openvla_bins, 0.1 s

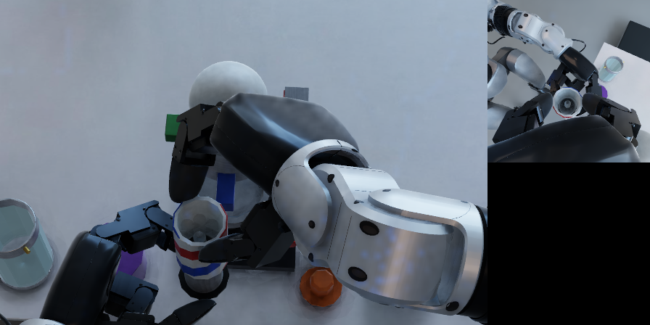R -29 39 674, -55 58 60, -42 -82 40, 36, tips -15 53 128, -16 98 125, -50 35 57. L -33 89 767, 98 0 18, -9 -88 47, 34, tips 7 59 126, 9 102 133, 44 38 56. Camera 863, 0 -46 -89

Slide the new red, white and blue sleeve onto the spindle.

128 129 130 128 128 128 0 128 128 128 128 128 128 128 128 128 128 127 127 128 128 128 0 128 128 128 128 128 128 128 128 128
